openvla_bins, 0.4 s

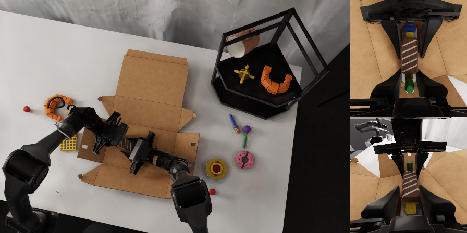R -176 111 1274, -84 -26 48, 42 -87 25, 48. L -219 87 1279, 33 40 85, -44 86 -24, 34. Camera 1272, 0 -28 -96

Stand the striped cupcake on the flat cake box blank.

155 136 115 128 130 128 126 128 128 128 128 128 128 0
